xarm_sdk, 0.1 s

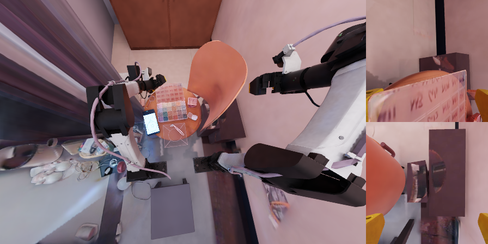R 278 -346 313, 46 1 -89, 1 -100 -1, 94. L 527 84 53, 49 -67 -56, -7 -67 74, 91. Camera 63 15 631, 30 -9 -95, -11 -99 6
right.set_servo_cartesian([277.5, -345.8, 312.6, -179.4, -27.3, 0.5])
right.set_gripper_position(850)
left.set_servo_cartesian([526.7, 84.1, 53.1, 127.1, -22.1, 20.6])
left.set_gripper_position(825)

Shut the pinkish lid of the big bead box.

right.set_servo_cartesian([277.6, -345.8, 312.8, -179.5, -27.3, 0.5])
left.set_servo_cartesian([520.4, 78.9, 45.7, 128.3, -21.0, 20.6])
left.set_gripper_position(833)
